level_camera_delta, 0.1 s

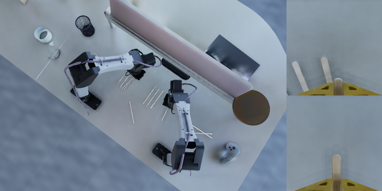R 155 921 57, -1 100 -2, 89 -1 -45, 5. L -48 931 241, -4 100 -2, 72 2 -70, 5. Camera 964, -1 99 12, 100 1 0

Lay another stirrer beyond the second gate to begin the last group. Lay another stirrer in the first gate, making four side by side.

R515504504501511500495 L517498500501487497495
